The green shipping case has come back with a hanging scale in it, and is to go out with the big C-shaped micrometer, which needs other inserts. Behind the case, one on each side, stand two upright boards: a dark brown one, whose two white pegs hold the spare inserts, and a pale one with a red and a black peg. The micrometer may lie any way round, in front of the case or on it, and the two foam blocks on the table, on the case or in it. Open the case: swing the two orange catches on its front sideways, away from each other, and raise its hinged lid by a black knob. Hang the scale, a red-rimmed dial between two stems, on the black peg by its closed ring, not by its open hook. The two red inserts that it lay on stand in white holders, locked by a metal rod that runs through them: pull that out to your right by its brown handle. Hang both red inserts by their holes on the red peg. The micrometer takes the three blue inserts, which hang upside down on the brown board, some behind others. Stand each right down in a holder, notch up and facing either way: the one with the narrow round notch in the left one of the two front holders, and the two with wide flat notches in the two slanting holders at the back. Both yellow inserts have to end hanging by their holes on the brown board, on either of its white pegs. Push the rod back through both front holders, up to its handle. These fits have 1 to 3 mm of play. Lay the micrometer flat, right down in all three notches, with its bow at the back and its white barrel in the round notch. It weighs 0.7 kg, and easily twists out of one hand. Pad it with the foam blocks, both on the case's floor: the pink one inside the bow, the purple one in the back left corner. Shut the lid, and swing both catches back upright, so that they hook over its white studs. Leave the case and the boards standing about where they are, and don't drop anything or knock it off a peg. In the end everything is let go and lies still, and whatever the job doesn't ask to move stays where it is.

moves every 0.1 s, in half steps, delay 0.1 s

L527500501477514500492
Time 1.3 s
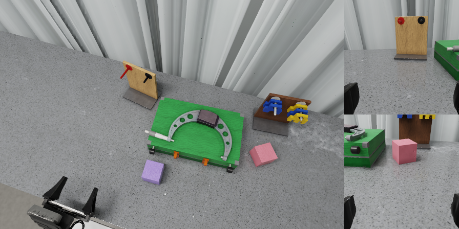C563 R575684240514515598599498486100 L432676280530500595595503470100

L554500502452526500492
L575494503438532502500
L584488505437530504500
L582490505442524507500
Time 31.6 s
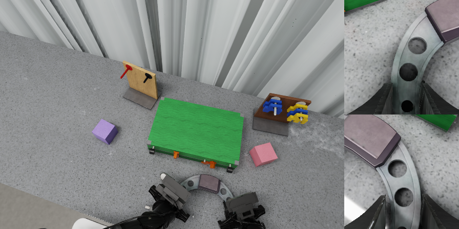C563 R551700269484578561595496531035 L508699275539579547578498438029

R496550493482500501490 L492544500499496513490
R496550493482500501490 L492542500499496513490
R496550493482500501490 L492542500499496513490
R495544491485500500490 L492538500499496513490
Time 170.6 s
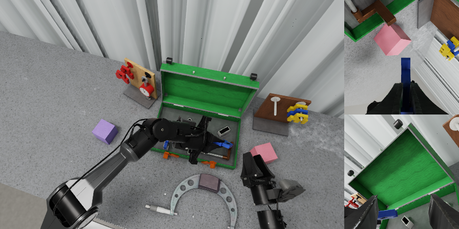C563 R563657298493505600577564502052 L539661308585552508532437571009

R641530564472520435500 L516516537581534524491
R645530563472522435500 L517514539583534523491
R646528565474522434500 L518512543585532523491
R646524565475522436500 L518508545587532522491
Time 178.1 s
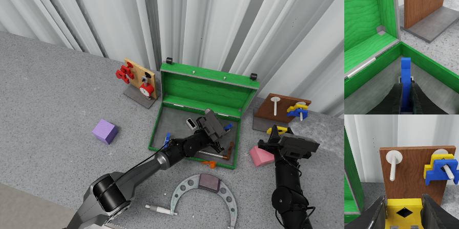C563 R589662321523525594597502476036 L551693331576547544549502413009

R495498543 L501508496
R499502529 L501506496
R496504518 L501506496
R496504507497496497490 L501506496
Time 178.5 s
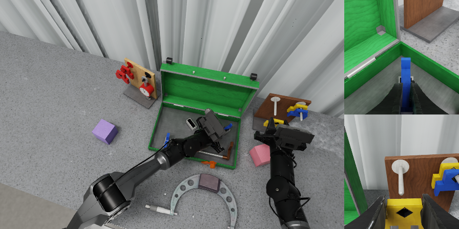C563 R588661326525525594596502474036 L551693331576547544549502413009

R495502505 L501506496
R493502506 L501506496
R493502506 L501506496
R495502505 L499506498
R495504503 L499506496
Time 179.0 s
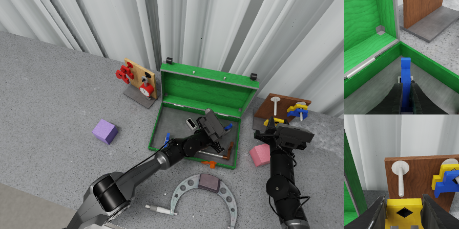C563 R588661327525524594596502474036 L551693331576548544549502413009

R496504501 L499504498
L499506498
L499504496
L499506496
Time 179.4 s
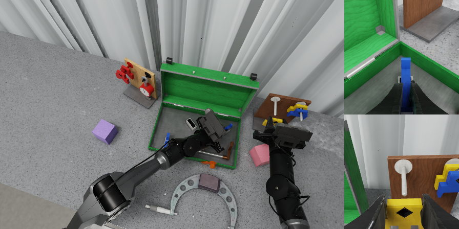C563 R587661327524525594597500476036 L551693331576548544549502413009

L499506496
L499504498
L499506498
L499506498
L501506496
R501502510 L501504496498500501517
R503504518499498498490 L499502498498500501517
R503504520 L498502501500500500512
R502504516 L500488506
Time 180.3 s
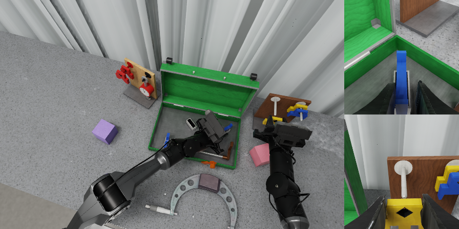C563 R588662329523525594597500476036 L551695330576550542548500412024

R501500510 L500488506
R501498504 L500488506
L498470507
R500496500 L498452507
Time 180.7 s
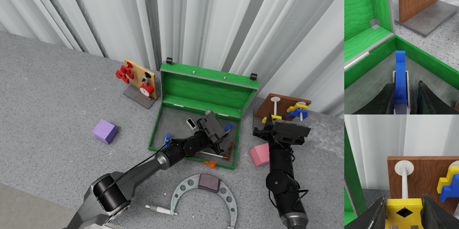C563 R588663330523526594597499476036 L551695330576550541547501412025

R500496500 L495436503
R500496500 L494418500503498497500
L487404497507498494500
L481396497510496491500
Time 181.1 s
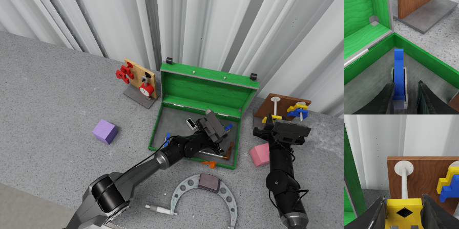C563 R588663330523526594597499476036 L550693328574554539547500412025

L481406499511496489500
L484422502510496489500
L489444507508496492500
L493456512509496494500
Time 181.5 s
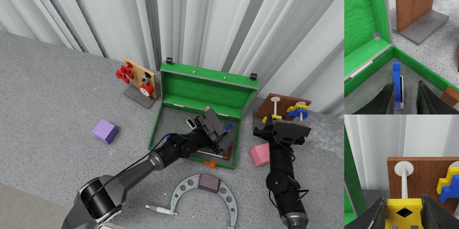C563 R588663330523526594597499476036 L548684326575552540547500412025

L495462514509496494500
L496462516508496492500
L496460516508494492500
L496460516510494491500
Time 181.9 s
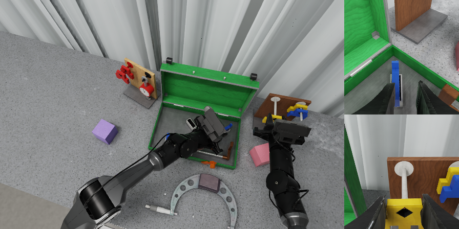C563 R588663330523526594597499476036 L548683326575553539546500411025

L498464515508494492500
L499472513507496494500
L500484508505498495500
L502490506
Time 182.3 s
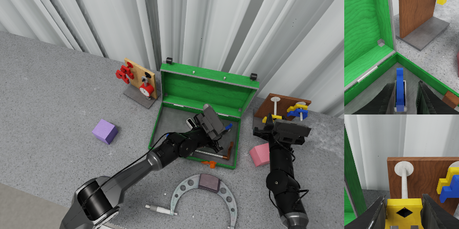C563 R588663330523526594597499476036 L547680327576550542548501412025

L501492504
hold
hold
hold
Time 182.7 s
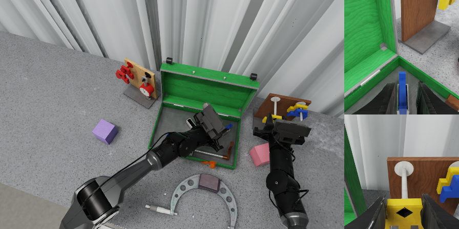C563 R588663330523526594597499476036 L547679328576549543548502412025

hold
hold
R501500502
hold
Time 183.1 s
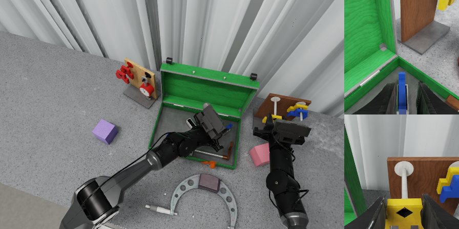C563 R588663330523526594597499476036 L547679328576548543548501412025

R501502504
R501502504
R503504503
R503506503
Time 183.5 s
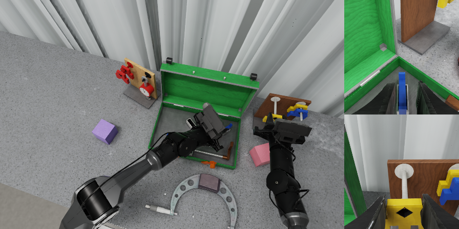C563 R588662331523525594597500476036 L547679328576548543548501412025

R503508503
R502508506
R502508506
R501506504
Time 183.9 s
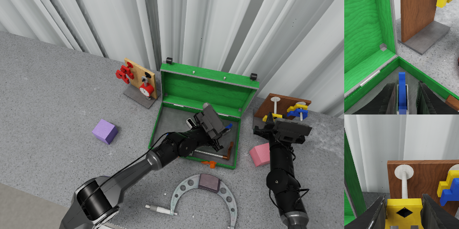C563 R588662331523525594597500476036 L547679328576548543548501412025

R503506503
R503506503
R503506503
R501506504
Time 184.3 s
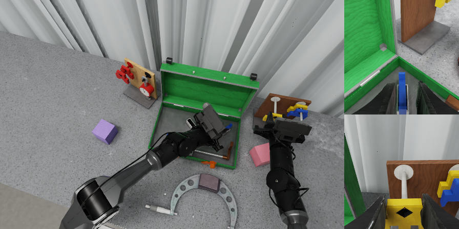C563 R588662332523525594597500476036 L547679328576548543548501412025

R501504504
R501504504
R501504504
hold
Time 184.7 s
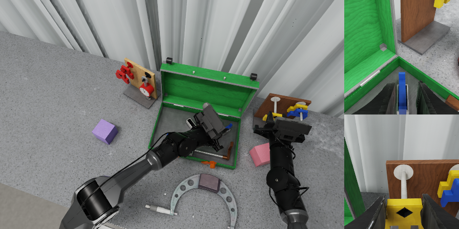C563 R589662332523525594597500476036 L547679328576548543548501412025

R501502502
R501502504
hold
R501500504
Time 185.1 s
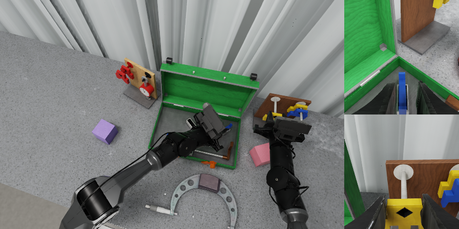C563 R589663333523525594597500476036 L547679328576548543548501412025

hold
hold
R501500502
R501500504
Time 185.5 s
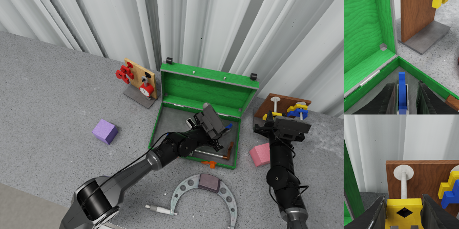C563 R589663333523526594597499476036 L547679328576548543548501412025

hold
hold
hold
hold
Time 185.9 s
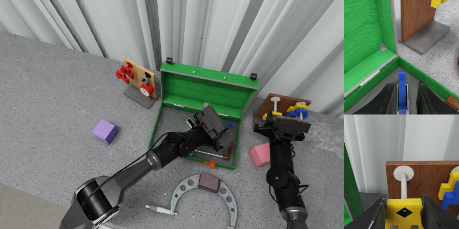C563 R589663333523525594597500476036 L547679328576548543548501412025

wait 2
R503500510
R505502517
R506502521
R505502519
R504502515
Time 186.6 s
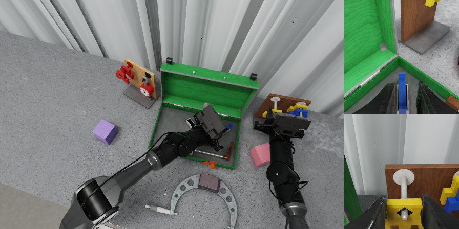C563 R590663336523525594597500476036 L547679328576548543548501412025

R503502510
R502500506500500500518
R501498502500500500518
R500498500500500500512
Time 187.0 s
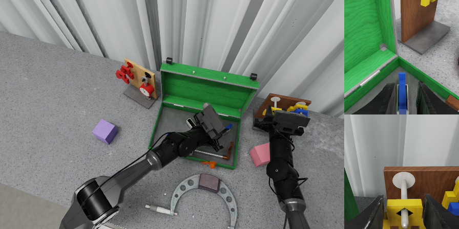C563 R590663338523525594597499476045 L547679328576548543548501412025

hold
hold
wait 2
R495496481
R491490465
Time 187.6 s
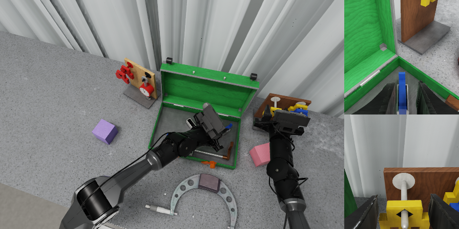C563 R590663338523525594597499476052 L547679328576548543548501412025

R488488441504500499500
R486486425508500498500
R508492428512500499500
R531496436512500499500
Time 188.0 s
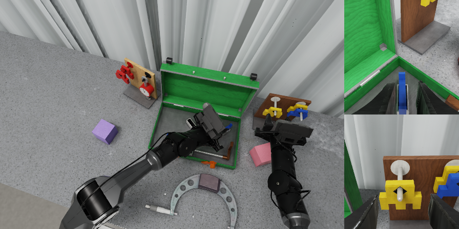C563 R589663330523526594597499476052 L547679328576548543548501412025

R563500450512500499500
R583502461514500496500
R581500485514498496500
R569498502514496498500
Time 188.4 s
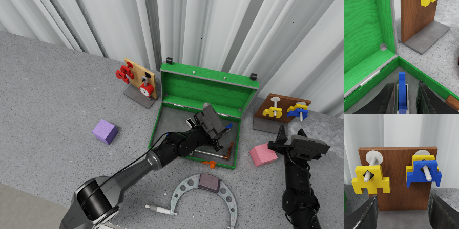C563 R600664319525522594597499474052 L547679328576548543548501412025

R541496522510496499500
R519496534508496500500
R503494528509498502500
R498494517507498502500
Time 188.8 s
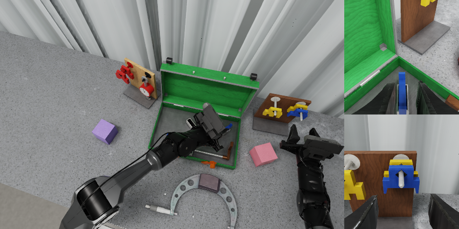C563 R608664321525520595597498475052 L547679328576548543548501412025

R496496509507498502500
R496494507507498502500
R496494507507498502500
R496494507507498502500
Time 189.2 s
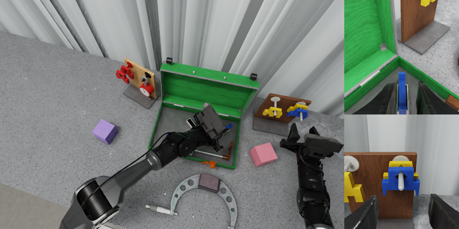C563 R609664322525520595597498475052 L547679328576548543548501412025

R496494507
R497494505
R499496502
hold
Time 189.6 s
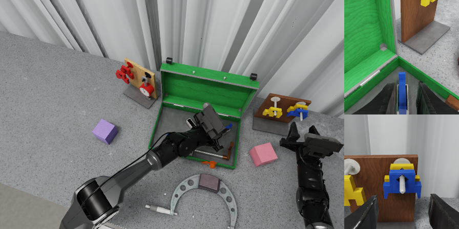C563 R608664323524517595597500476052 L547679328576548543548501412025

hold
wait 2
R502498516 L470496510503488505493
R506496531 L437494521506476509493
R507496542 L404486536512470505500
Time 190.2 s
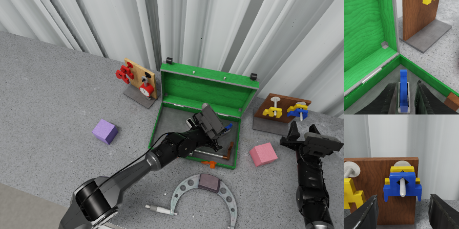C563 R609663325524516596597500476052 L545679328574550545551502414020

R507500544498502501500 L386482545517468502500
R506504540 L370478555523470494500
R506504538 L362478557526472489500
R506504530 L358476558530474488500
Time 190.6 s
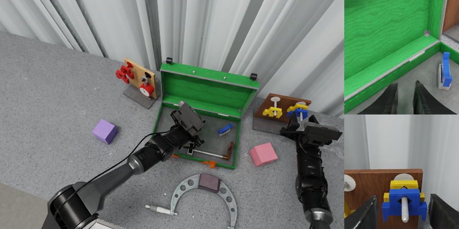C563 R610663332524515596597500476052 L525676335564546561565509425019

R506504523 L358478556530474488500
R504502514 L360480556528478488500
R502500508 L362482555524482488500
R501496502 L363484553517488485500
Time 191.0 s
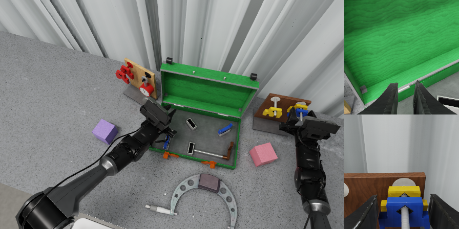C563 R611664337524516596597500476052 L499671344556532577577514438019

R500494500 L364486551514492484500
R499494498 L368490548510498483500
R497494497 L370492547506502482500
R497494497 L370496547500504484500
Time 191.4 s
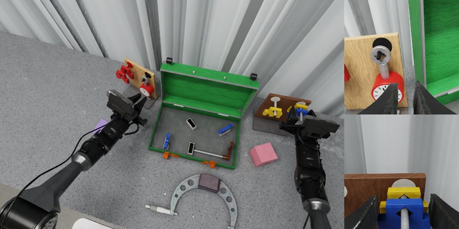C563 R611664337524516596597500476052 L473666353551520583583511446019

R497494497 L372500547494508485500
R499494496 L402504551491508488500
R499492496 L431510558489508490500
R499490496 L475526552490506492500
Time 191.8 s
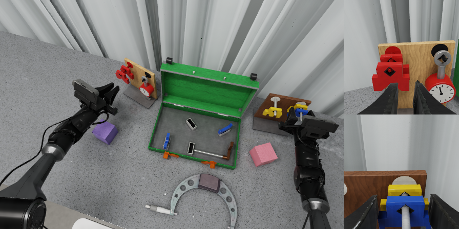C563 R611665337524517595597500475052 L451661360554514583583506445019

R499490498 L504534545490502494500
R499494498 L511534532491500496500
L507532525491498496500
L501532518491496496500
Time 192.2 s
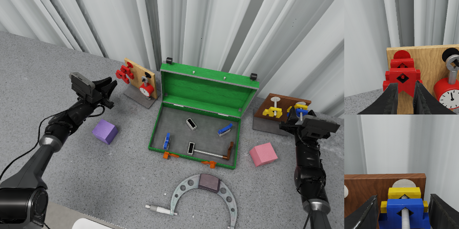C563 R611664337525517595597500475052 L450661365557514581581505442019

L500532516491496496500
L500532516491496496500
L500534516491496496500
L499528513491496496500
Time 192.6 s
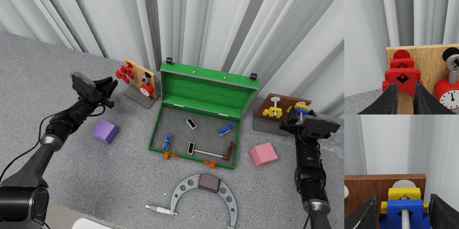C563 R611664337525517595597500475052 L451662366557515581581504442019

L496516509493496498500
L495504505
L497498503
hold
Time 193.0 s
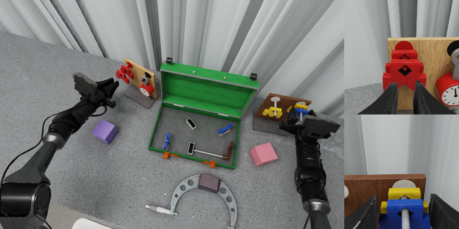C563 R611664337525517595597500475052 L450665367556517581582501443019

hold
hold
hold
R500500500502500499468 L506500509
R500500500502500499468 L513500517502500499500
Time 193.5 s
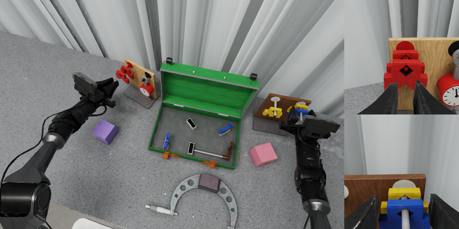C563 R611664337525517595597500475045 L450665367556517581582501443019

R500502500502500499482 L519502524
R498500501502500499486 L522504527
R498500501502500499486 L516502523502498499500
R498500501500500500486 L510500516
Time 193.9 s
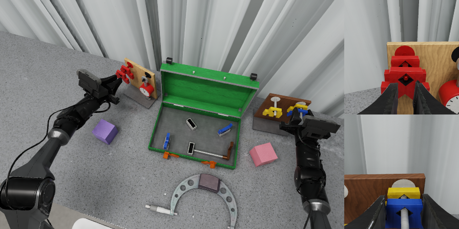C563 R611664337525516595597500475036 L453665371556516581582500443019

R494500487 L507498511
R493500473 L505496509
R490500463 L506494507
R490502461 L506494507
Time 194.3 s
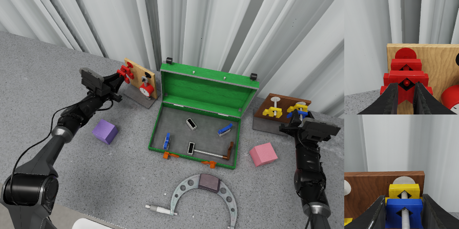C563 R610664334525516596597500475036 L455665373555516582583500444019

R492502461 L506496507
R492502461 L505498505
R490502453 L505498503
R489500445 L504496501
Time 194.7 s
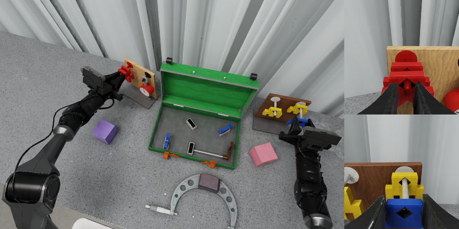C563 R608664327524517596597500475036 L455665375555516582583500444019

R493498450 L502496501
R498498461 L502494499
R503502479 L502496499
R506508492 L501496498
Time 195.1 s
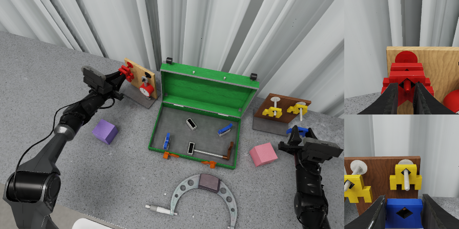C563 R606662319524516596597500475036 L456665375555516582583500444019

R508510498 L501496498
R508510500 L501496498
R509510502 L501496498
R509510502 L501496498
R507508502
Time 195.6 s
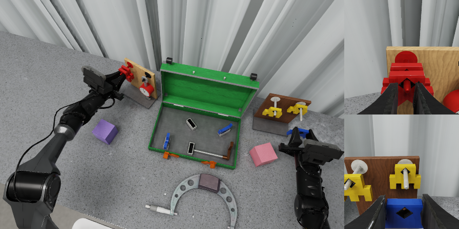C563 R606662318525515596597500475036 L456666375555516582583500444019

R505508503
R503510503 L499496498
R501506502
hold
